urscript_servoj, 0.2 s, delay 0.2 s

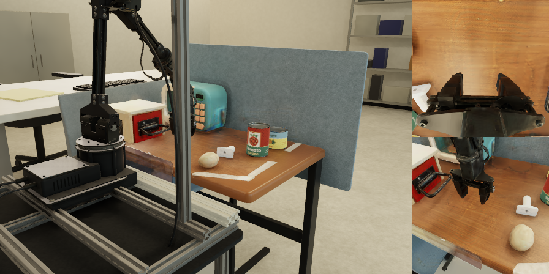R joints 7 7 35 -2 46 5, 261 21 56, -1 -1 -100, -4 100 -1, 43. Camera -376 -651 321, 71 65 -29, 68 -74 0
servoj([0.1169, 0.1141, 0.6078, -0.0337, 0.8002, 0.0828])
rq_move(30)

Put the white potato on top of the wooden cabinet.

servoj([-0.2949, 0.0707, 0.6669, 0.0158, 0.7582, -0.3240])
rq_move(0)
